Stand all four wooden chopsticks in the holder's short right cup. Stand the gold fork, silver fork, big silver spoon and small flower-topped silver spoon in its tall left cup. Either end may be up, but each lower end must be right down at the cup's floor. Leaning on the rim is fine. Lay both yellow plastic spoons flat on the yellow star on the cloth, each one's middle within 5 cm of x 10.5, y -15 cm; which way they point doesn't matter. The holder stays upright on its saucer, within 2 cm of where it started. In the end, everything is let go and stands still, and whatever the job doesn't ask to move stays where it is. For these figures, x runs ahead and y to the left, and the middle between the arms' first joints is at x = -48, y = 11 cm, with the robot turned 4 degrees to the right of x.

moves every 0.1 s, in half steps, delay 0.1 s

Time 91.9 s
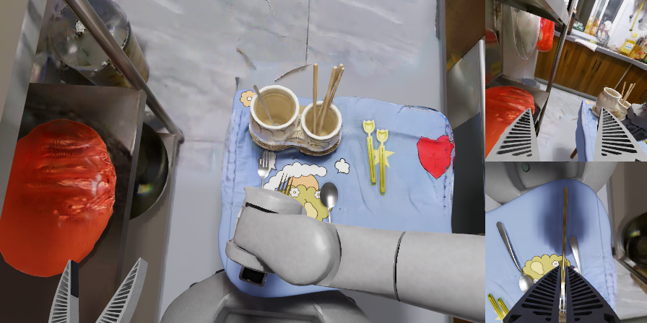C576 R503700269505598518404500528007e572581228 L435661244508538592596471504119e438605084

R503418538524470496494
R501412542526472496494
R500408546530472498494e521422488
R500406548532474497494e523424484
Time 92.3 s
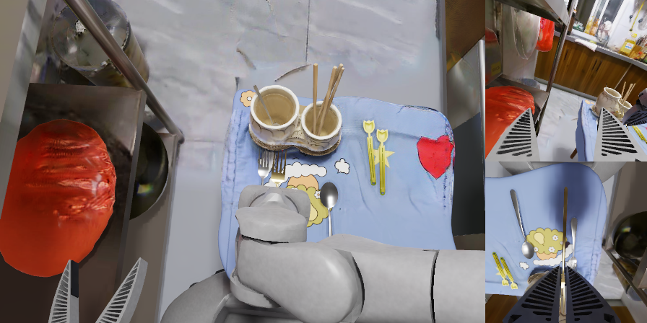C576 R503683276502594535400500507007e576569227 L435661244508538592596471504119e438605084

R499400556534478499494
R499400558534480501494
R501404558534482503494
R501404558535484505494
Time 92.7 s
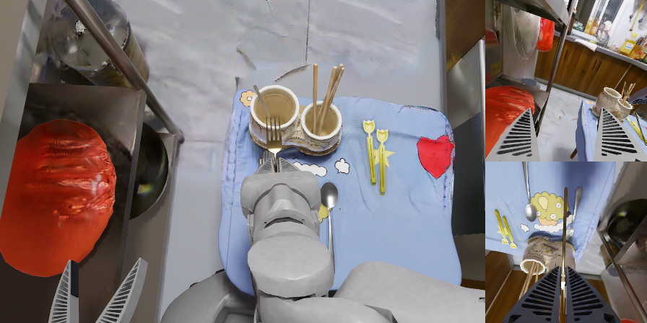C576 R503664286495583556400501491007e581556223 L435661244508538592596471504119e438605084

R501408558537486505494
R499412558537488507494
R496420554537490507494e533502481
R498424554537492509494e527512486
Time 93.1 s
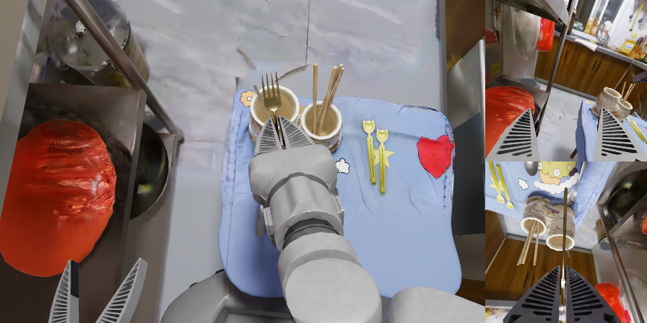C576 R502646299486565575402501480007e587551218 L435661244508538592596471504119e438605084

R504444546535496509494
R502452544535496509494
R497466538535496509494
R499476536535498509494
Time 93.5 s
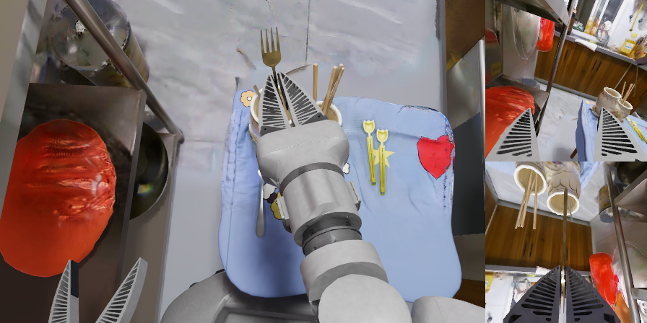C576 R503633308479545587403501477007e591554216 L435661244508538592596471504119e438605084

R498496530533498509494
R498508526533498509494
R500530520527498508495
R499548514521498506495
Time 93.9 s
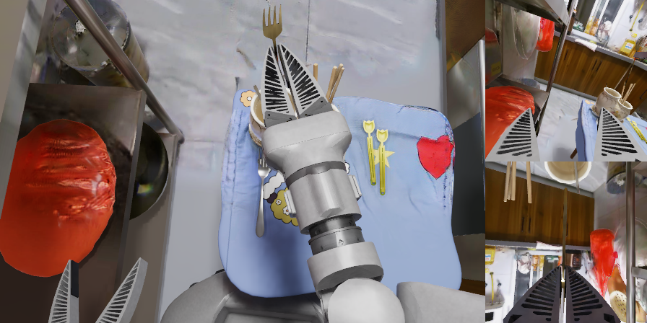C576 R503628316475515596403501475007e588567220 L435661244508538592596471504119e438605084

R500568504510500503495e496598500
R500586496e503594492
R506592496
R504590496
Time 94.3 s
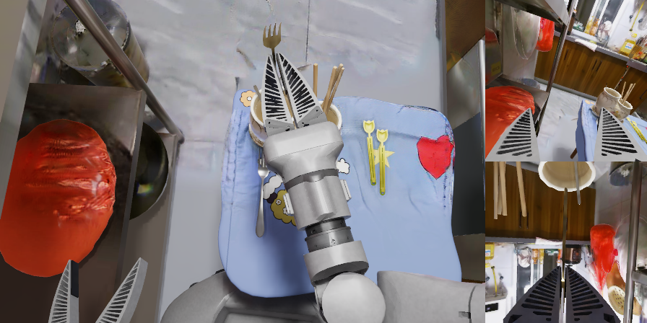C576 R502637317475507597403501475007e587582221 L435661244508538592596471504119e438605084

R496580494
R492578495e500584474
R492578495e503588468
R509590491
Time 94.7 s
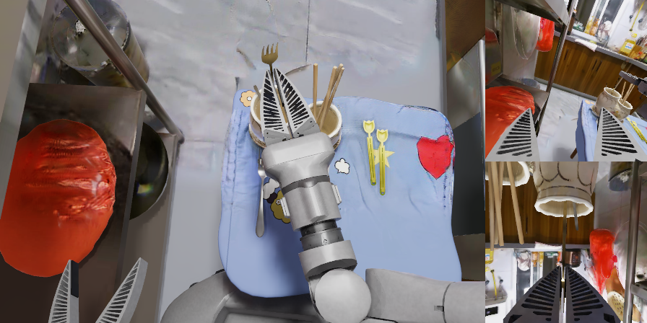C576 R501650318474506596403500474007e585596219 L435661244508538592596471504119e438605084

R503560492
R496540494
R494536496e498544478
R494536495e500546474
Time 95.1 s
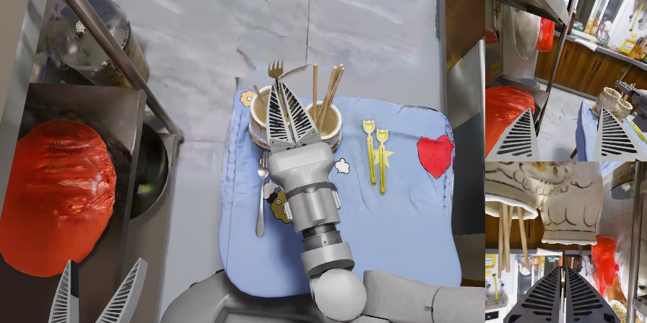C576 R504663318476508597403501476007e585606216 L435661244508538592596471504119e438605084

R503544492
R502534494
R496524494
R494518495
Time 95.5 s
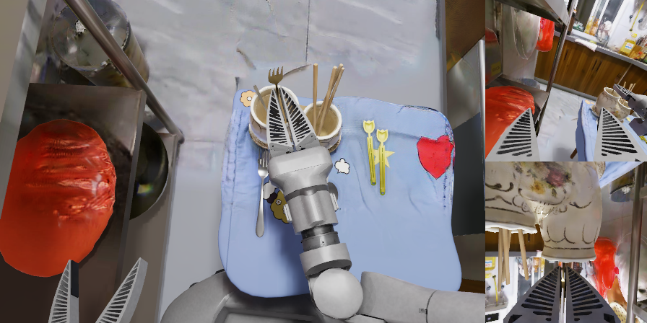C576 R504669318476508597403501476007e584613212 L435661244508538592596471504119e438605084

R492514495e501524484
R492514497e503524482
R504528494
R502522494
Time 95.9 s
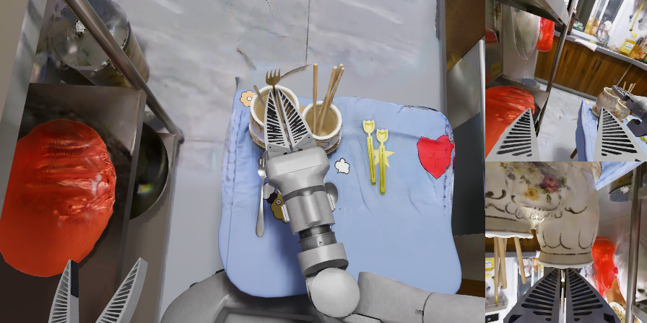C576 R503671318475508597403500475006e584616210 L435661244508538592596471504119e438605084

R498512496
R496506496
R494504496
R494502496
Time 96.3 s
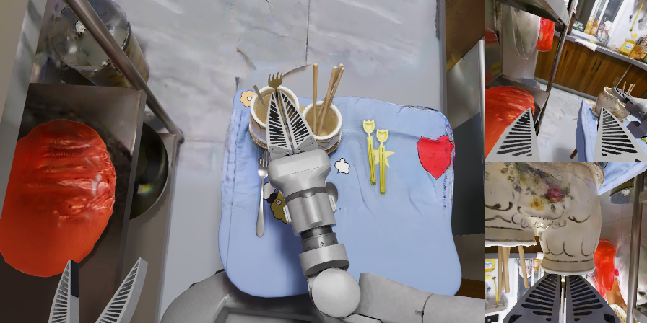C576 R503673317476508597403501475006e584617209 L435661244508538592596471504119e438605084

R494502496
R496502496
R496502498
hold
hold
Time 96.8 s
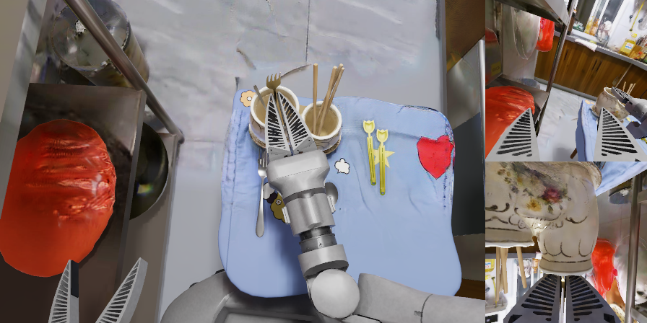C576 R503673317475508597403501475006e584617209 L435661244508538592596471504119e438605084

hold
hold
R502502500500500500524
R500502500500500500524
R503494488498500500517
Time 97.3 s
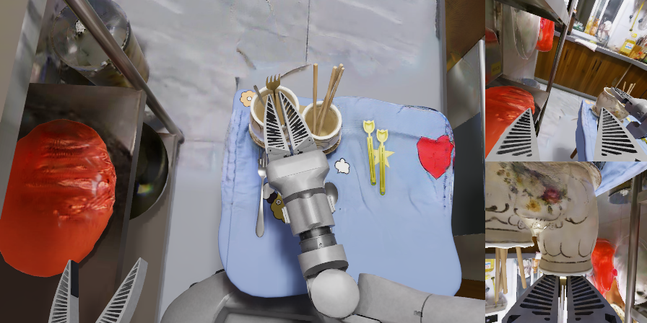C576 R503673317475508597403501475019e584617209 L435661244508538592596471504119e438605084

R506488475496498500500
R515478459486498495500
R522472450477498494500e569436488
R528466452471498492500e577422482
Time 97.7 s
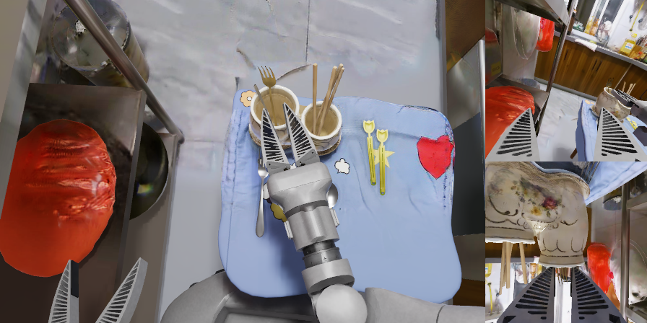C576 R503672309473516595404500472028e590610209 L435661244508538592596471504119e438605084

R538480449467498489500
R534478451467496489523
R535478455467496489523
R537482457467496489511
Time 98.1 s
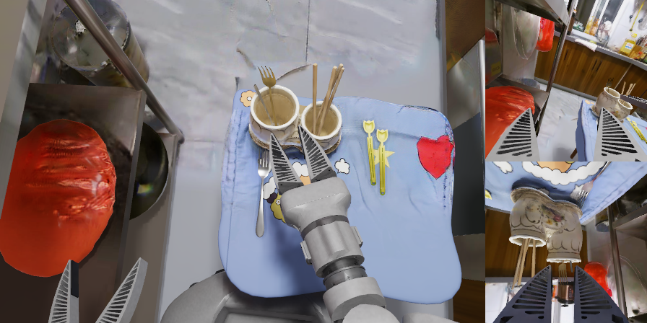C576 R508670297473541587405500470044e602594206 L435661244508538592596471504119e438605084

R537488459467498489500
R539496463467500489500e526442478
R537502463467500489500e519452482
R539512465467500489500
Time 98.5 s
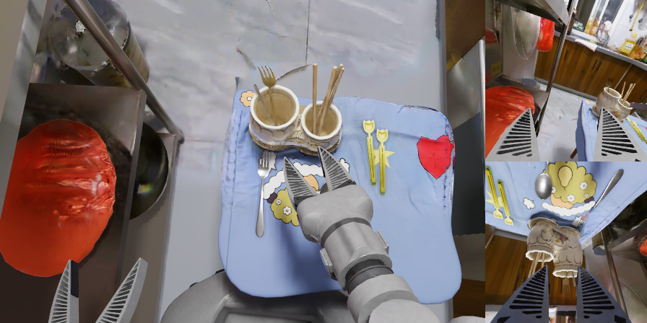C576 R515672288476565572405500469050e608580202 L435661244508538592596471504119e438605084

R535516467467502489500
R538524475467506489500
R534530479467506489500
R531540481467508489500
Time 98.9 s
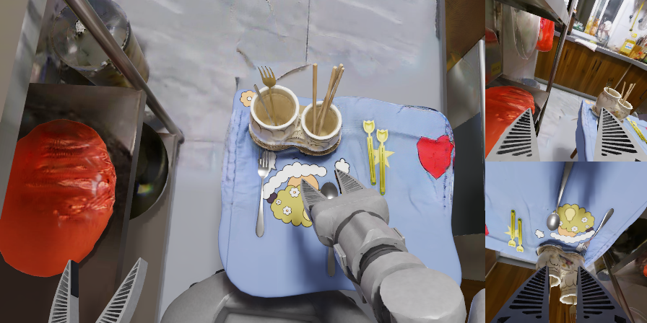C576 R523678280483583553404499472050e607573204 L435661244508538592596471504119e438605084

R529546486467510491500
R525556488467514493500
R521566488467518493500
R513572493471520494500e453542542
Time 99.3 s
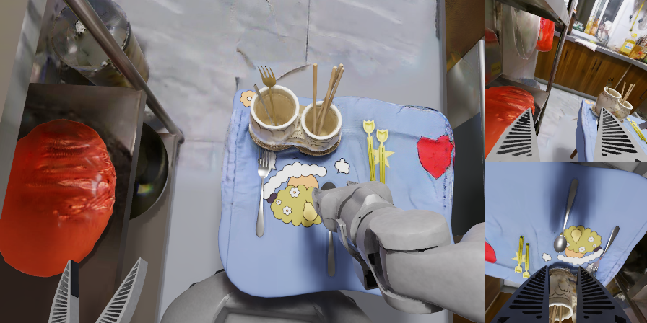C576 R529688277493594533402499481050e600571212 L435661244508538592596471504119e438605084

R510568497476518496500e459550533
R511562489480516498500
R506548496488512497500
R500540500494508498500
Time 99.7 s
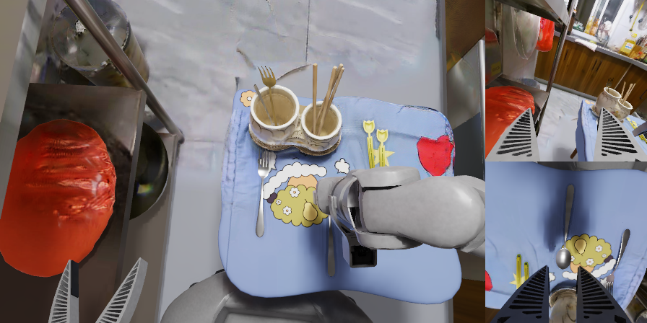C576 R531700277498598519400499493050e592579218 L435661244508538592596471504119e438605084

R498534500496506500500
R498526500496506500500
R498520502496506500500
R498516500
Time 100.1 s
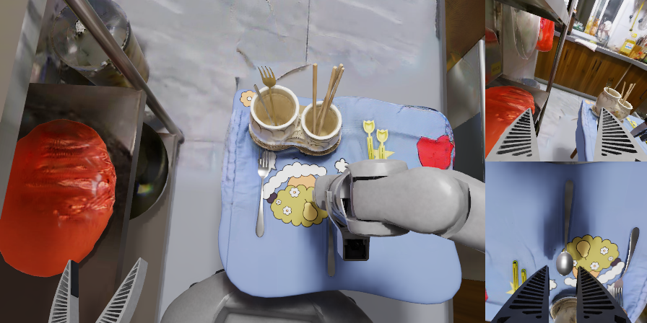C576 R531706278499599517400500497050e589582220 L435661244508538592596471504119e438605084

R498516498
R498514498498504500500
R500514498
R500512500
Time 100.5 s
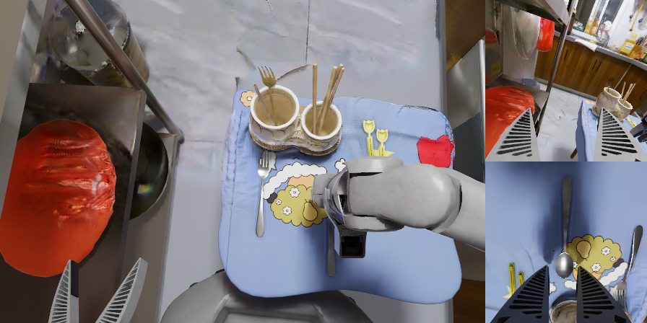C576 R531709278500599515400500499050e588584220 L435661244508538592596471504119e438605084

R500510502498504500500
R498506502
R498502498
R498500496
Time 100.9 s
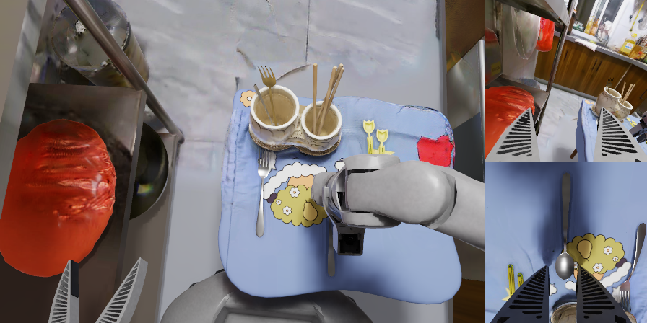C576 R531710279500599515400500500050e587585221 L435661244508538592596471504119e438605084

R498500496
R500500496
hold
hold
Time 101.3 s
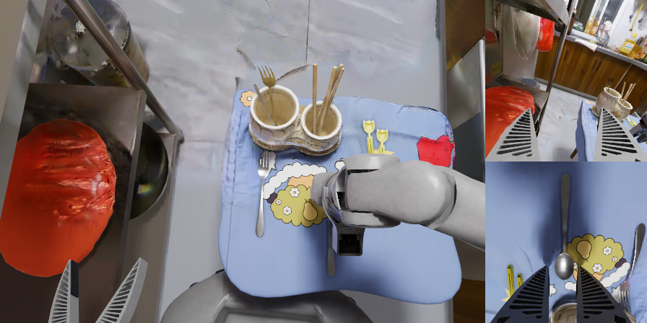C576 R531710279500599515400500501050e587586221 L435661244508538592596471504119e438605084

R500508498
R498512500500498500500
R498514500
R500512502
R502512502
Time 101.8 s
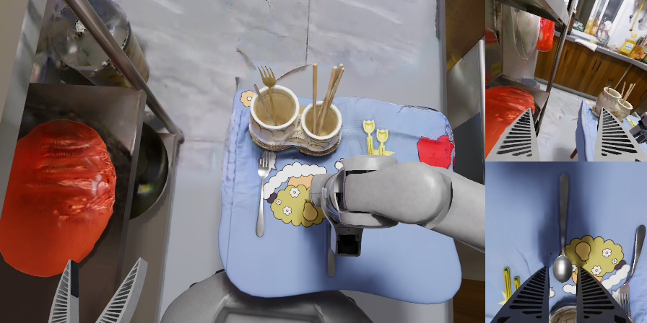C576 R530712278499599514400499500050e586586221 L435661244508538592596471504119e438605084

R502514502
R504514502
R504508502
R504504504
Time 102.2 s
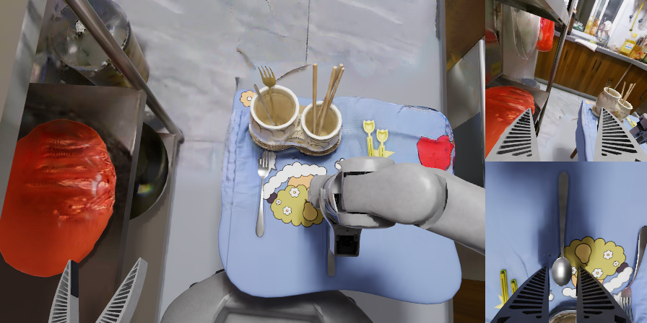C576 R530714278499599514400499500050e586588221 L435661244508538592596471504119e438605084

R504502504
R504502504
R504502504
R504502504
R502502504
hold
R500502502500500500460
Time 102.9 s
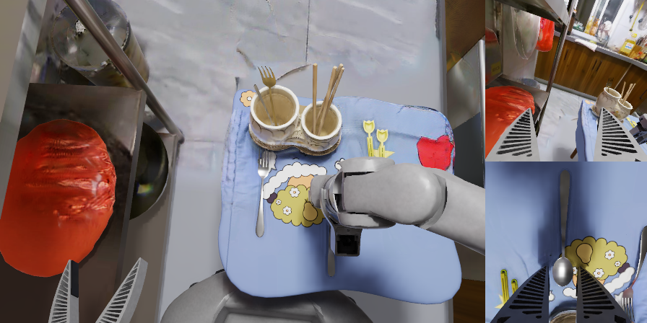C576 R530714278500599514400500500050e586588221 L435661244508538592596471504119e438605084

R500500500500500500460
R500500500500498500466
R500500500500498500466
R500500498500500500466
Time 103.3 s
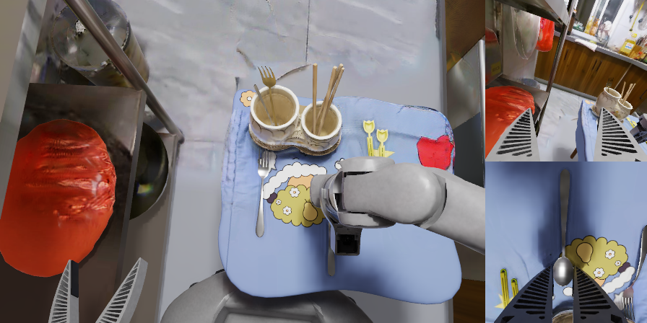C576 R530714279500599514400500500036e586588221 L435661244508538592596471504119e438605084

R500490496
R500480494
R502458494
R502440494
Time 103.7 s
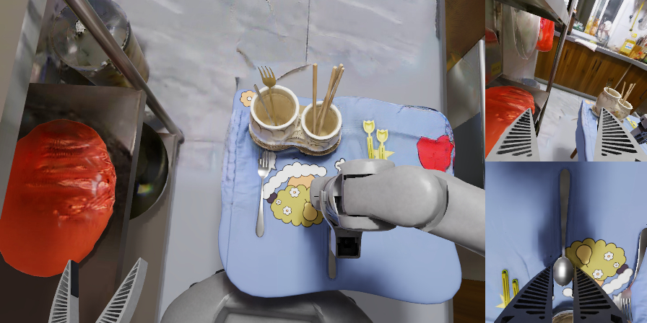C576 R530712277500599514400500499036e586587221 L435661244508538592596471504119e438605084

R500456500
R496478506
R496490504
R496492504
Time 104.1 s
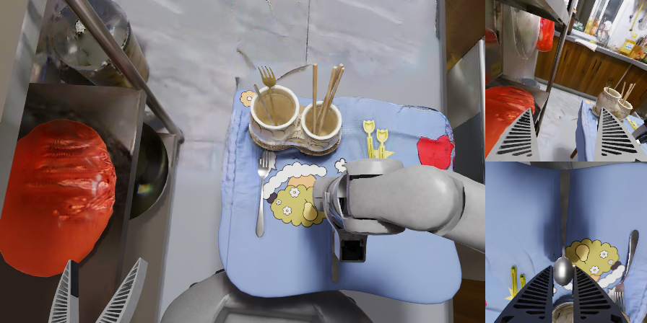C576 R531707276500599514400500499036e589583220 L435661244508538592596471504119e438605084

R496492504
R496492504
R498494504
hold
hold
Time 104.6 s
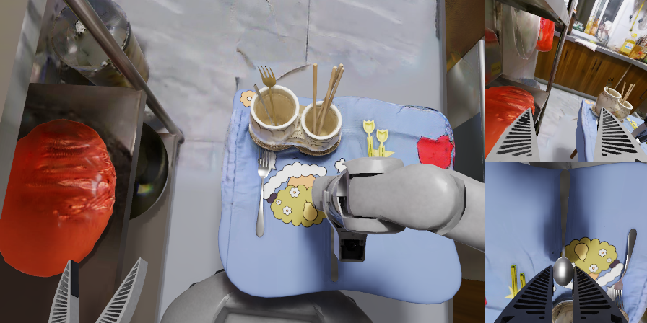C576 R530706276500599514400500499036e589583220 L435661244508538592596471504119e438605084

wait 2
R496472506510498501490
R491444515518494501490
R488422525530492500490
R484414531536492501490
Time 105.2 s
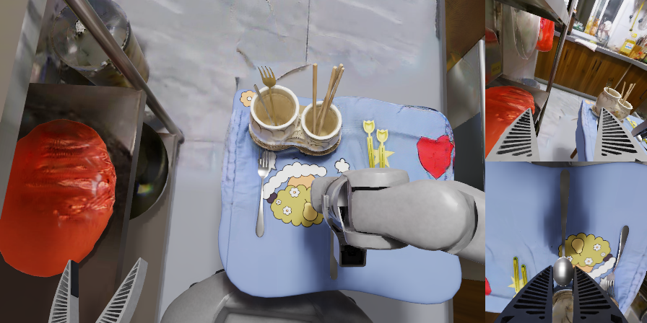C576 R529698278499597523400500497036e592579218 L435661244508538592596471504119e438605084

R480408532536492503490
R479402536538492501490e532488471
R473398538538492501490e526494478
R469400539536494503490
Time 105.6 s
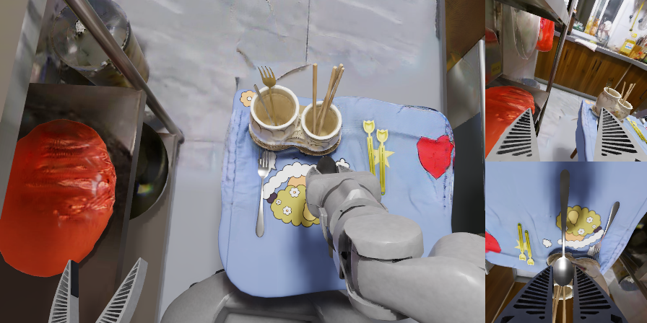C576 R525681285497589546400501491036e599574213 L435661244508538592596471504119e438605084

R467398543536492503490
R465396545536492503490
R465398545537492505490
R463400545537492505490
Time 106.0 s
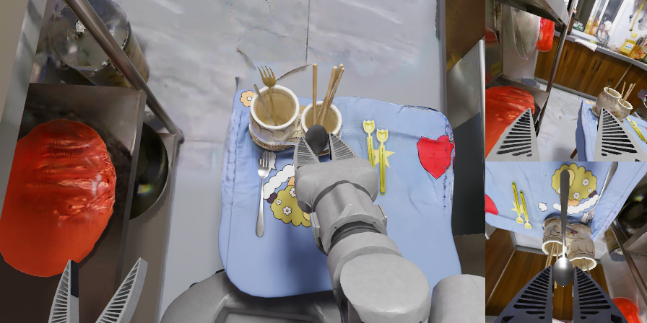C576 R518658294491572569401502486035e602572211 L435661244508538592596471504119e438605084

R465408545536492503490
R463416543536492503490
R463426539537492505490
R465438535535492505490
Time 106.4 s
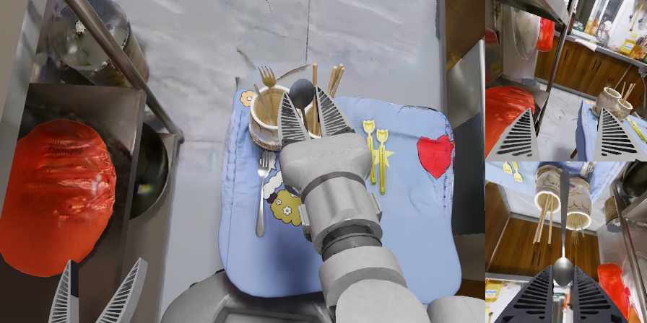C576 R511637305485549586402504481035e602572211 L435661244508538592596471504119e438605084

R468456531533492505490
R471464532533492505490
R474484526533492505490
R478498522533492505490
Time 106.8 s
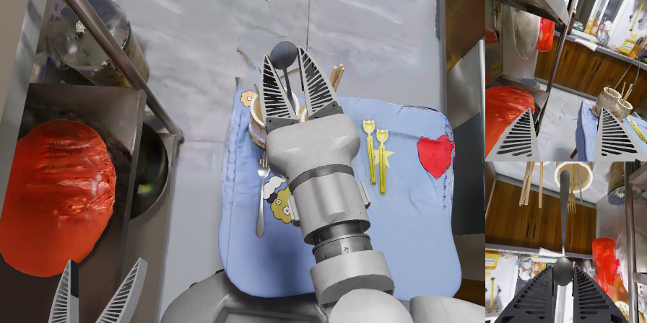C576 R504624313478524595403506477035e600578212 L435661244508538592596471504119e438605084

R483524515527494506490
R487540511521496506490e486586495
R490568503508498503489e489586487
R498592494
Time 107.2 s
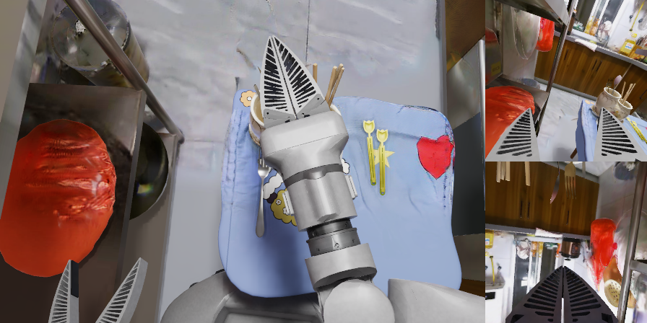C576 R502625317475504597404506474000e597590212 L435661244508538592596471504119e438605084

R495592492
R500500500500500500500
R500500500
R500504504
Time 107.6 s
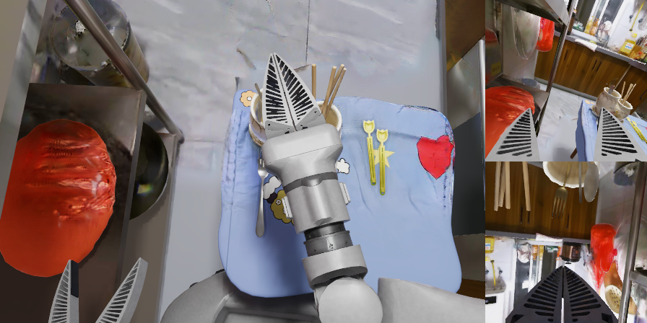C576 R502634317475504597403506475000e596598211 L435661244508538592596471504119e438605084

R498516498
R494508495
R494508495
R494508495
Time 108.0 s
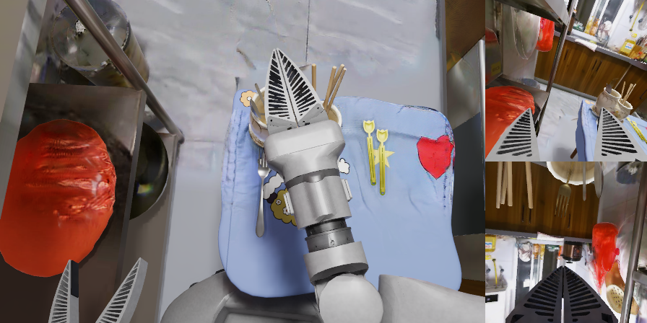C576 R503634318476504597403506476000e596598211 L435661244508538592596471504119e438605084

R489522483500498498529
R488536473500496496529
R487554465497494492519
R487562461495494488500e506540475
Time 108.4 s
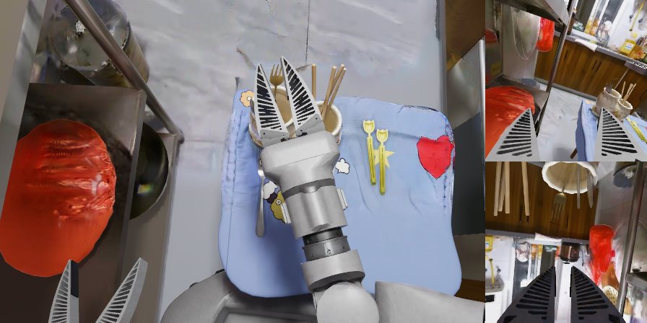C576 R501638315474504597404507474026e595600211 L435661244508538592596471504119e438605084

R487554465497496488500e506542471
R493570464495496488500
R489572469495494488500
R487572469497494488500
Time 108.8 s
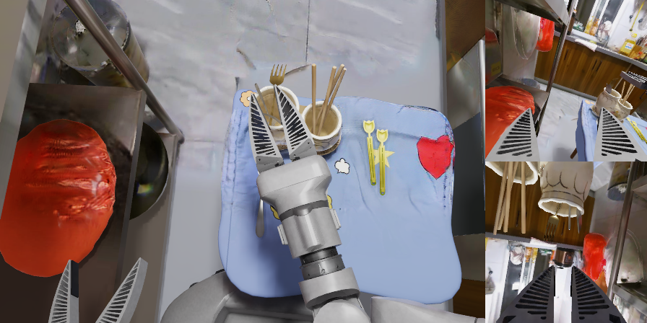C576 R499648308471507595405513470029e596606207 L435661244508538592596471504119e438605084

R490544479497496492500e500538476
R493544487497496492500e502538472
R499558486497496490500
R499554488497498490500
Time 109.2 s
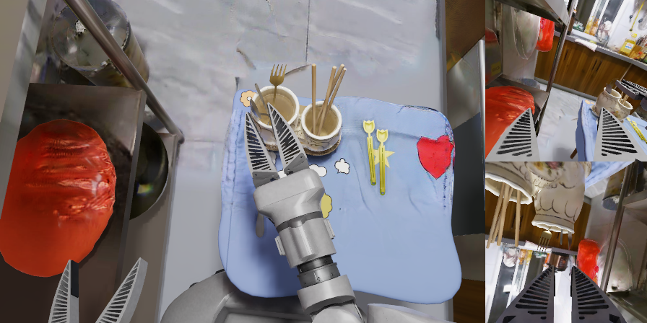C576 R496659304468510594408519466029e596612203 L435661244508538592596471504119e438605084

R495540488497498492500
R495532490498496494500e501522482
R496526494500496494500e502524478
R506530496497500492500
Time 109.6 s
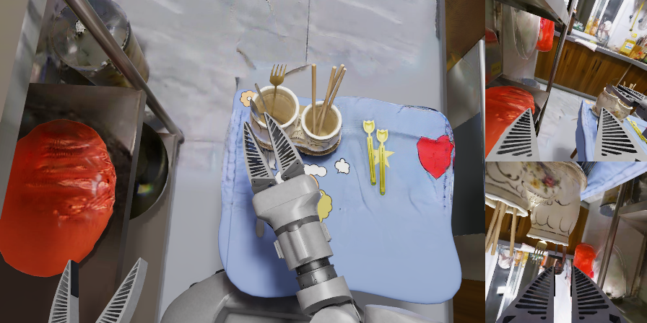C576 R495665303466512593409522464029e595616201 L435661244508538592596471504119e438605084

R504526498498500494500
R502518500
R500516498500498496500
R496514498e501514486
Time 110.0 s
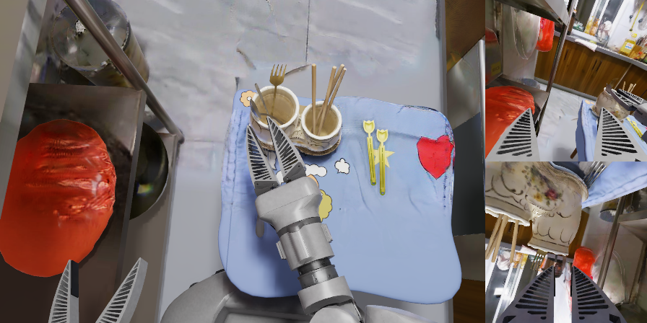C576 R496669303467514593410525464029e595618200 L435661244508538592596471504119e438605084

R498514498e501516484
R504520496498500496500
R504512498
R502504502
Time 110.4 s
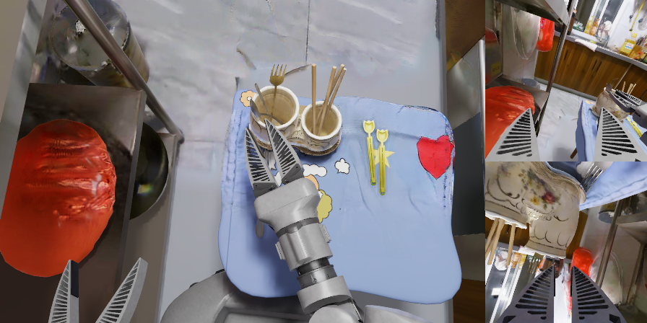C576 R495671302466515593411525463029e595619198 L435661244508538592596471504119e438605084

hold
hold
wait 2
R500502520
R499502536
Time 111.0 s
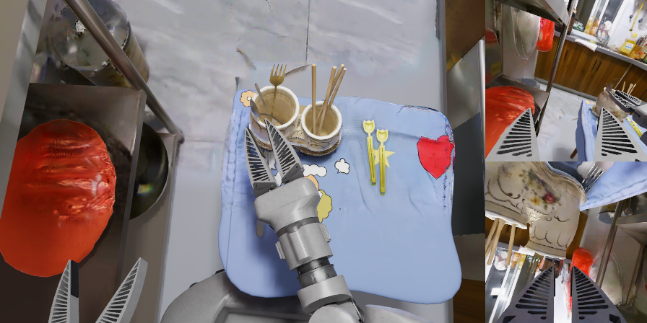C576 R495671303466515593411526463029e594619198 L435661244508538592596471504119e438605084

R496500528
R492496523
R490496525
R490496523
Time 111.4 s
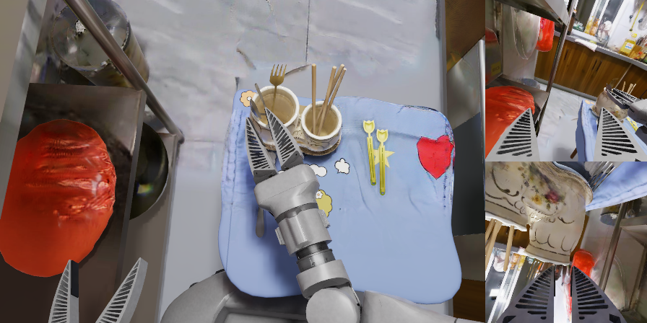C576 R495673309466516593411527463029e593620200 L435661244508538592596471504119e438605084

R491496519
R491496515e494508498
R491496513e494508496
R494508504
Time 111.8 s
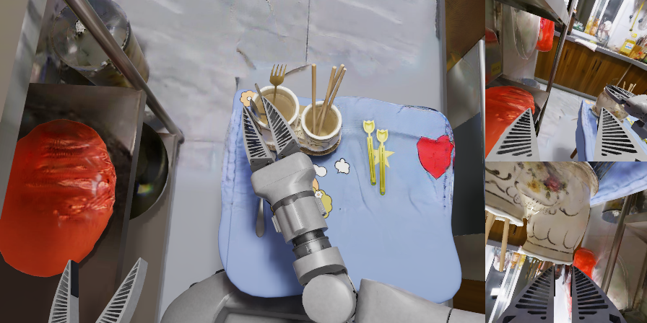C576 R494671313466515593411526463029e591621201 L435661244508538592596471504119e438605084

R493506507
R493504509
R494504504
R496502500
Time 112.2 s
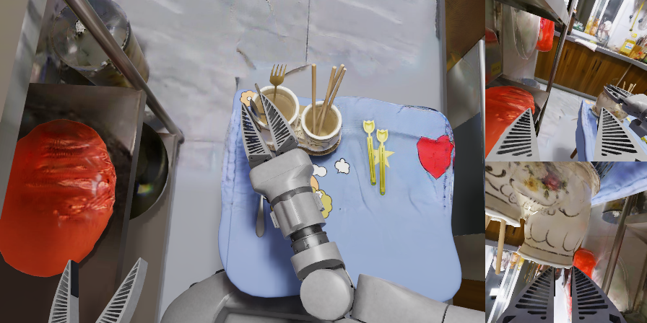C576 R493672314466515593411527463029e590622201 L435661244508538592596471504119e438605084

hold
hold
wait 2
R498500498498500500472
R498500498498500500472
